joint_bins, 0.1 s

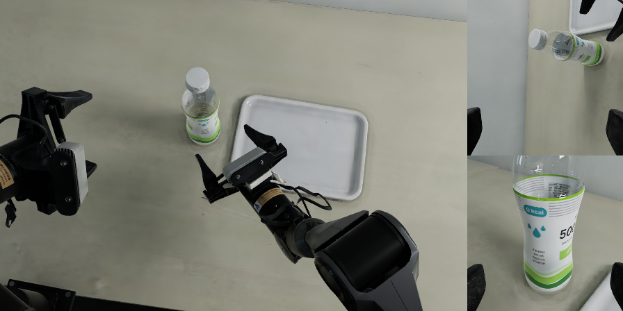R joints 44 120 -37 1 -63 1, 341 14 98, 71 66 -25, 68 -74 0, 100. L joints -25 51 -56 -1 49 72, 234 184 339, 71 -36 -60, -65 -3 -76, 100. Camera 5 -55 953, 35 6 -93, 16 -99 0

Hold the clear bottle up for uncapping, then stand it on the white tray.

128 131 123 128 128 128 255 126 131 124 128 131 135 166
